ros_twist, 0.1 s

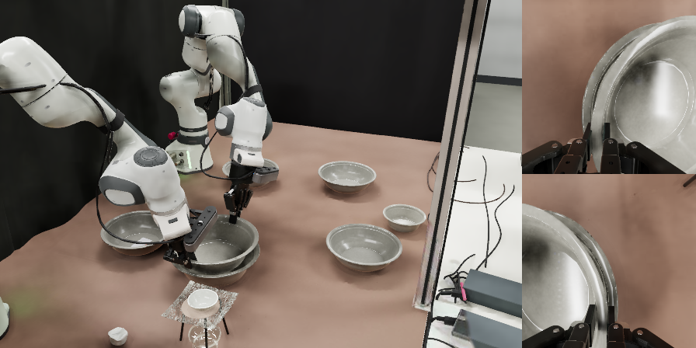R 400 -197 105, 4 29 -96, -10 -95 -30, 15. L 417 34 109, -5 -31 -95, -10 -94 32, 14. Camera 984 -1109 860, -35 83 -43, 92 39 0

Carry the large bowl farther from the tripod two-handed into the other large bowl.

right_twist: {linear: {x: 0.000, y: 0.000, z: 0.000}, angular: {x: 0.00, y: 0.00, z: 0.00}}
right_gripper: {position: 0.000}
left_twist: {linear: {x: 0.003, y: -0.001, z: 0.004}, angular: {x: 0.00, y: 0.00, z: 0.00}}
left_gripper: {position: 0.000}
